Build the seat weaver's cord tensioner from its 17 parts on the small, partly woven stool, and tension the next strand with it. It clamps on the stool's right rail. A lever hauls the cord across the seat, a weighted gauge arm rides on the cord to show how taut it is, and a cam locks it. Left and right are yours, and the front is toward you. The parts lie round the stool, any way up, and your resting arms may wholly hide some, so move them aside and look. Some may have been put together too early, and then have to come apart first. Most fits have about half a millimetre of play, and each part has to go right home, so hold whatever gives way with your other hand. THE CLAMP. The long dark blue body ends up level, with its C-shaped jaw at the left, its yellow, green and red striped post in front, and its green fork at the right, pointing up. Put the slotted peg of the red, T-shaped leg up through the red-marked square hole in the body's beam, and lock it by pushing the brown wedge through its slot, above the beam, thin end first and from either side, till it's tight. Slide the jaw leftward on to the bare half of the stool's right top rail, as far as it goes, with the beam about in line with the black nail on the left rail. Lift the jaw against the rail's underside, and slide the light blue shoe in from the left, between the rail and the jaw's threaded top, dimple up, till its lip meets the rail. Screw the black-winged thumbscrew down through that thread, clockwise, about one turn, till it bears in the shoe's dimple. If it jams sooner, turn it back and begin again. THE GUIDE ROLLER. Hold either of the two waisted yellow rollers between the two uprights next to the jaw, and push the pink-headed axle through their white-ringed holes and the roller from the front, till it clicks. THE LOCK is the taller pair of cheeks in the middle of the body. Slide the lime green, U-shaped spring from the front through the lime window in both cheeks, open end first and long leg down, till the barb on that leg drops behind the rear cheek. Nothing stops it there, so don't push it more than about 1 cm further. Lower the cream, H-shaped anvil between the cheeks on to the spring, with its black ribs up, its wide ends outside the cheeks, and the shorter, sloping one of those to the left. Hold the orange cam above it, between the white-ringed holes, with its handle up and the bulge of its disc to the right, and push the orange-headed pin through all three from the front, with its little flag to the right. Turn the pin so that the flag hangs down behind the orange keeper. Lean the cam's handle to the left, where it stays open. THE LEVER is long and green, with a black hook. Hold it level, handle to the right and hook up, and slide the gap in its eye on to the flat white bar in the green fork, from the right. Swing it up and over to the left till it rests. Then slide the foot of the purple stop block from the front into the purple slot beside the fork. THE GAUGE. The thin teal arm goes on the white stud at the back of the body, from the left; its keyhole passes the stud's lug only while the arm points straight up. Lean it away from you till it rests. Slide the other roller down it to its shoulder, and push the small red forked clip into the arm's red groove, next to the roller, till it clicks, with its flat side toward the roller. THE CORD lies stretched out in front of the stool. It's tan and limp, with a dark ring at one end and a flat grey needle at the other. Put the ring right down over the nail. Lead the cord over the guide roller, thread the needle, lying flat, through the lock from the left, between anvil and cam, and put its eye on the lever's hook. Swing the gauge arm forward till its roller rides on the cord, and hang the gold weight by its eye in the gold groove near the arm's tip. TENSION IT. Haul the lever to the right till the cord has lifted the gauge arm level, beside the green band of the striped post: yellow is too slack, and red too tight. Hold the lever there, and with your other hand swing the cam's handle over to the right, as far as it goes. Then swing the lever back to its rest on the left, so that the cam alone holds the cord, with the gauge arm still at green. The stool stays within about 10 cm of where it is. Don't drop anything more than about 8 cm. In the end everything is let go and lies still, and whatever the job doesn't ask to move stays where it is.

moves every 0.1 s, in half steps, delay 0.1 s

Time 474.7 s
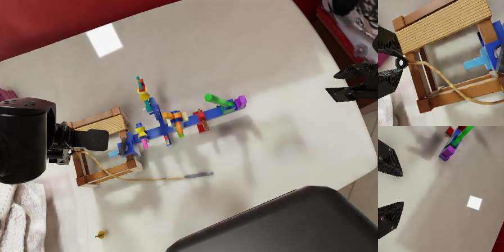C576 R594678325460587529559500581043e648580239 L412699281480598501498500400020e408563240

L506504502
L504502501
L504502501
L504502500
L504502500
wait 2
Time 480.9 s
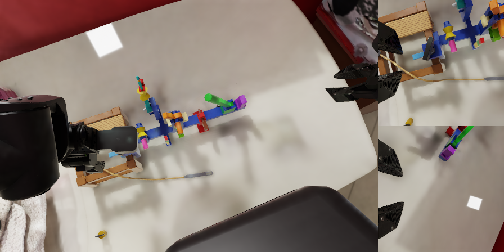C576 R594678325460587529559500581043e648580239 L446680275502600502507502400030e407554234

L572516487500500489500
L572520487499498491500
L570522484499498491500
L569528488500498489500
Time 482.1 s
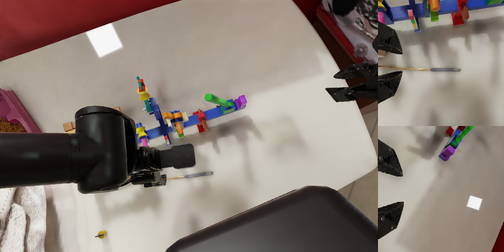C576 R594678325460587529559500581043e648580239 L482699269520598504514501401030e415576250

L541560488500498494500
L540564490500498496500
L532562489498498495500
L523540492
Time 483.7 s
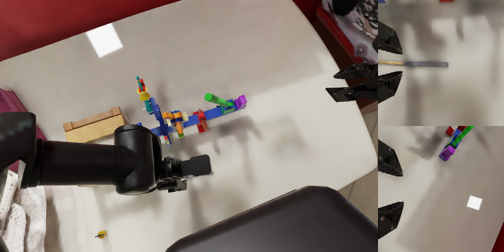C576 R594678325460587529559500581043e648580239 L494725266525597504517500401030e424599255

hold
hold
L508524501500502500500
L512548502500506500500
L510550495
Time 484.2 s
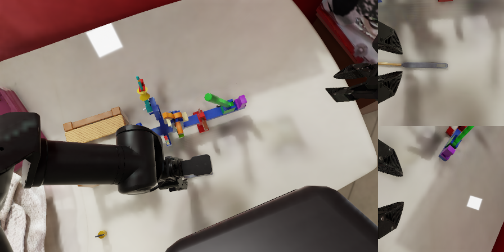C576 R594678325460587529559500581043e648580239 L496729267526597504515500401030e426601255

L508540495
L508526497
L506516496e500522489
L503510499e494518487
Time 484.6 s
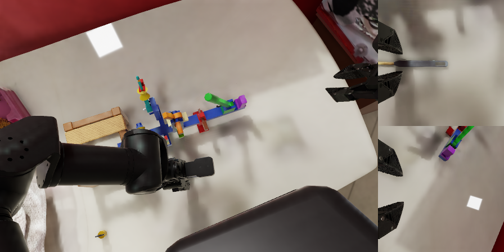C576 R594678325460587529559500581043e648580239 L497735267525597504513500401030e429606255

L503508499
L502504501
L499504497
L497504497500500500470
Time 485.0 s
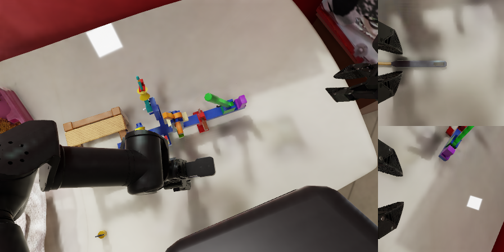C576 R594678325460587529559500581043e648580239 L498736267526597504514500401030e429608254

L497504497500500500470
L495502496500500500478
L491502496499500502489
L491502496499500502489
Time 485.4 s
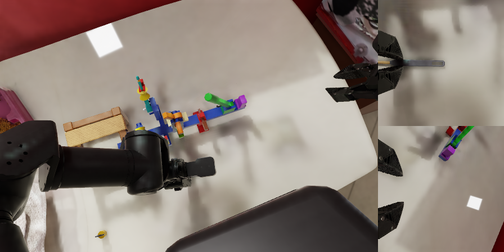C576 R594678325460587529559500581043e648580239 L498735267527596504514500401011e428608254

L491502496499500502489
L491482496
L493462497
L498448506
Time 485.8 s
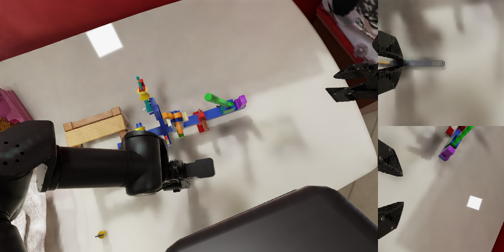C576 R594678325460587529559500581043e648580239 L497732266526597503514499401011e427606254

L499444508
L497466507
L499486508
L499498504
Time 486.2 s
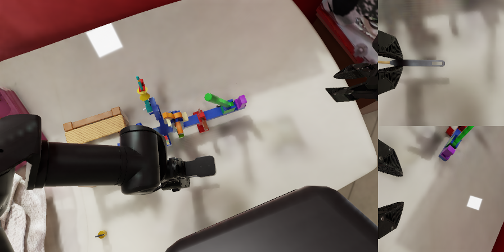C576 R594678325460587529559500581043e648580239 L497725266526596503514500401011e425601254

hold
hold
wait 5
L500518500
L500532500
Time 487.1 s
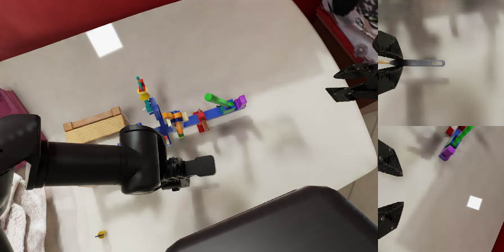C576 R594678325460587529559500581043e648580239 L497726268526596504514501401011e425602254

L501532492
L502528490
L502526494
L502524494
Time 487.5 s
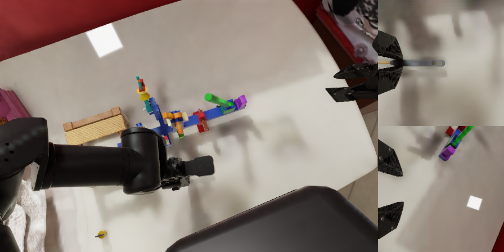C576 R594678325460587529559500581043e648580239 L497731268526597504514501401011e426604254

L503520493
L503512493
L503512493e499518491
L502514494e498520489
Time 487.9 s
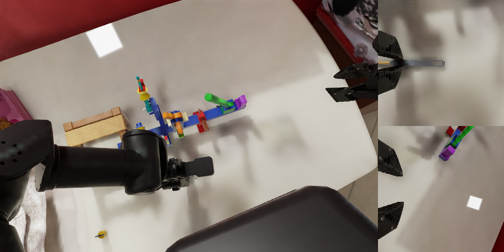C576 R594678325460587529559500581043e648580239 L497734268526597504514501401011e427607254

L502510494498498499514
L501504496498498499506
hold
L500502496
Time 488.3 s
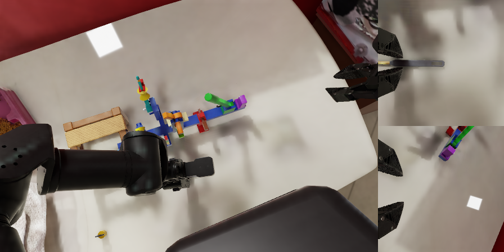C576 R594678325460587529559500581043e648580239 L497735267526596504514500401017e427609252

L500502496
L501502496
L499504497
L496506499
L494506498
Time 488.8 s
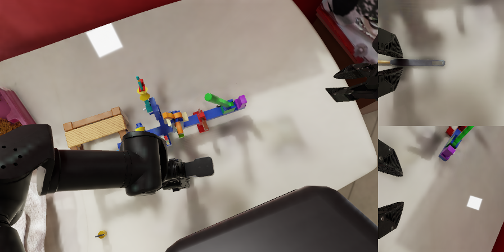C576 R594678325460587529559500581043e648580239 L497735267526596504514500401017e427609252

L493508497
L493508497
L491508496
L491508495
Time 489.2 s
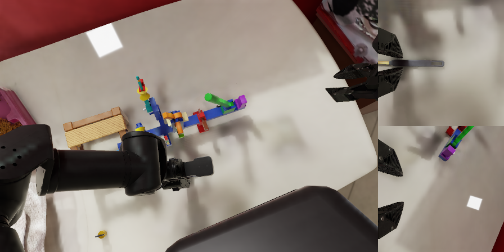C576 R594678325460587529559500581043e648580239 L497735267527596504514500401017e427609252

L491508495
L491508495
L491508495
L491508495
L491508495
L491508495
L491508495
L491508495
L491508495
L491508495
L493502497
L493498497
L493500497
L494502500
L496502500
L496502500
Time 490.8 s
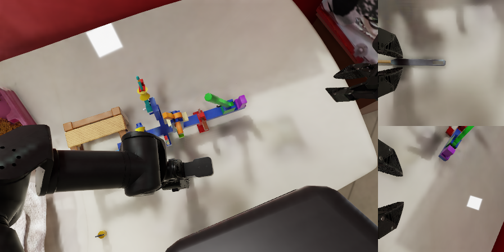C576 R594678325460587529559500581043e648580239 L497735267526596503515499401017e427609252

L496502500499500502483
L496502500499500502483
L496502499499500502488
L497504497499500502489
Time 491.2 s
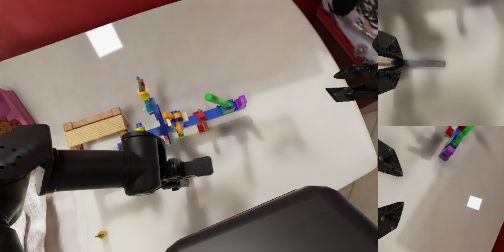C576 R594678325460587529559500581043e648580239 L497735267526596504515500401011e426608252

L497504497499500502489
L497502497
L497482497
L497462497
L502448507
L503444510
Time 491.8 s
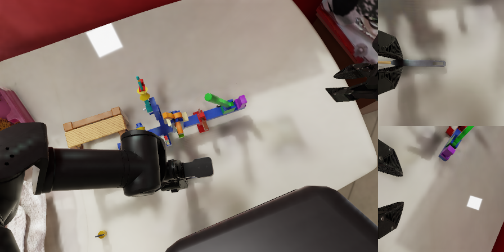C576 R594678325460587529559500581043e648580239 L496730266525597502515499401011e425606253

L503464508
L503486508
L500496504
L501498503
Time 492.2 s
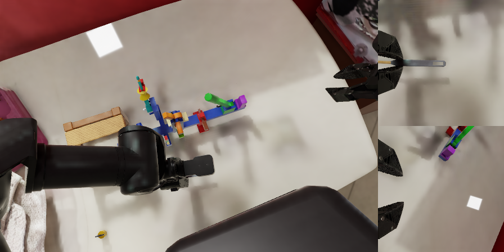C576 R594678325460587529559500581043e648580239 L496726267525597503515499401011e423602253

L501498503
L501498503
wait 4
L484456502502498494490
L469412503504494489490
L458390509505492487490
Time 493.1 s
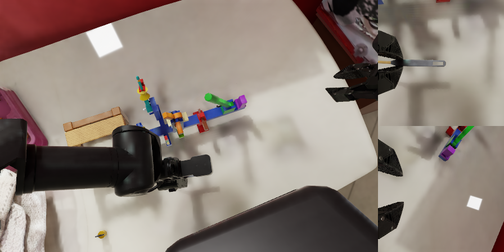C576 R594678325460587529559500581043e648580239 L494720267528596504516500401011e419598250

L458388508503492486490
L456390509505492487490
L456392509504490489490
L458390508504490489490
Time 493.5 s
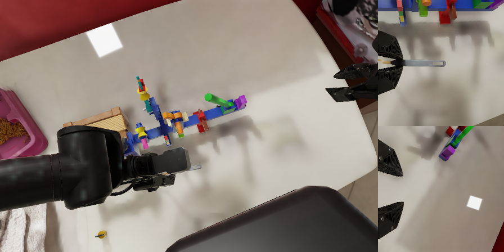C576 R594678325460587529559500581043e648580239 L486698267537593508521500402011e404583237

L458390509505492487490
L457390511505492487490
L457392511507490488490
L454394514507492488490
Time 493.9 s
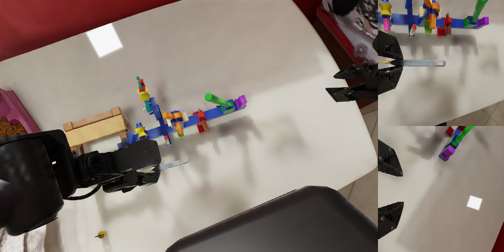C576 R594678325460587529559500581043e648580239 L477673268546588512528499404011e394573214

L451398515506492490490
L446404524506490490490
L446408529506492490490
L436418538505492491490
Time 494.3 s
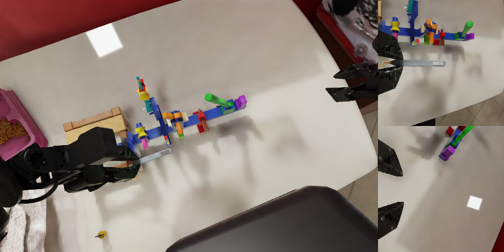C576 R594678325460587529559500581043e648580239 L467654271552584516532498405011e391573194

L430424542505494491490
L433440545505496491490
L440458545505496493490
L444468540504496495490
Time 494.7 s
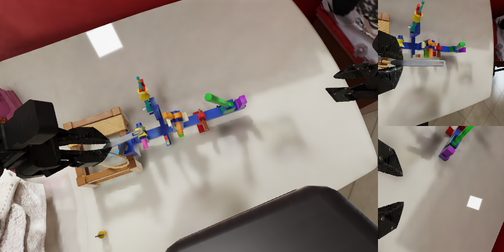C576 R594678325460587529559500581043e648580239 L456643277556581519533499406011e391575187

L441476542
L438482545
L447488537
L457512533496500505490
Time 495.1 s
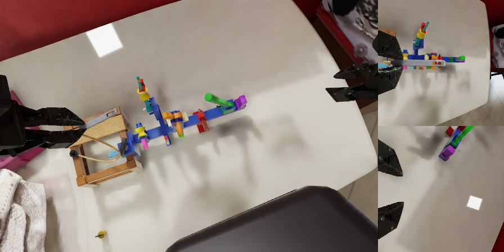C576 R594678325460587529559500581043e648580239 L443637286557579521535500406011e391573191

L462534532494500510490
L479558520491500518490
L494574510491500522490
L506568502490502520490
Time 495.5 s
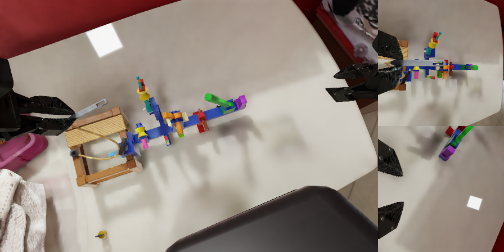C576 R594678325460587529559500581043e648580239 L438644292549585519535501406011e391570198

L510570497488502519490
L510574497489500522490
L513580494489502522490
L511554494492502514490e514484548
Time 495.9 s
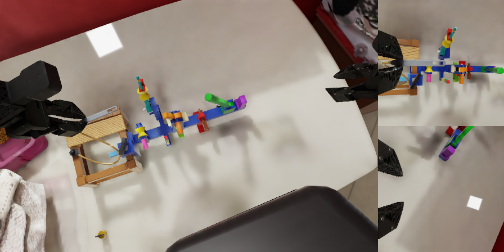C576 R594678325460587529559500581043e648580239 L439660293534593514535501406011e394566210

L515554495492502514490e517486556
L514562503492500521490
L520570499489502522490
L535562503489502522490
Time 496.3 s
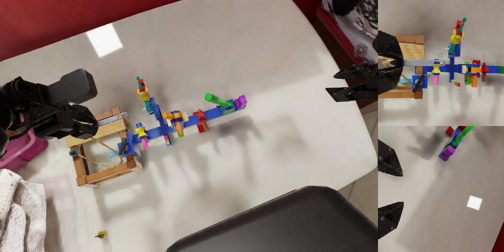C576 R594678325460587529559500581043e648580239 L441670293523597510535501406011e397564221

L551552511490500520490
L551538511492502514490
L555532513493502512490
L560528517494500510490
